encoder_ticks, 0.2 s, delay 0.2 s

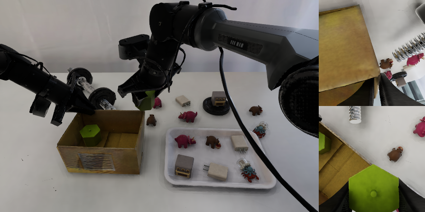R joints 34 127 -116 7 63 -6, 433 24 156, 32 27 -91, 64 -77 0, 47. L joints -1 126 -93 -52 67 -55, 458 184 95, 17 -66 -73, 96 -5 27, 6. Camera -8 -16 457, 80 1 -60, 0 -100 -1
2439,3488,727,2133,2763,1978,47,2042,3480,993,1458,2813,1420,6

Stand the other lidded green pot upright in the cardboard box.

2512,3568,602,2123,2811,2005,43,2042,3480,993,1458,2813,1421,1
